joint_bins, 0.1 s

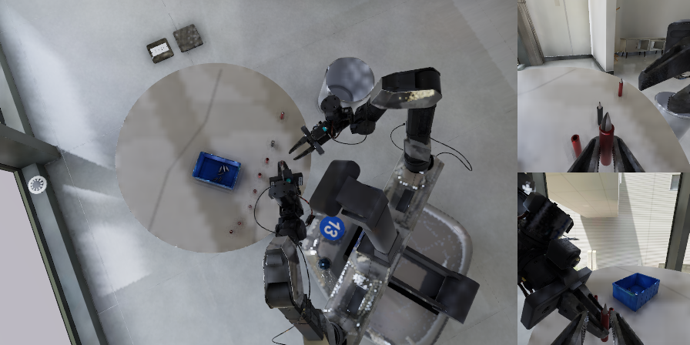R joints 23 85 -28 -57 38 -28, 335 -100 566, 41 88 -24, 91 -42 0, 22. L joints -55 109 -58 -40 13 21, 354 -61 517, 55 -67 -51, -77 -64 1, 11. Camera 313 165 1508, 9 -16 -98, -86 -51 0

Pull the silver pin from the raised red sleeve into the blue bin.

131 131 125 127 126 127 57 128 126 132 126 128 128 0
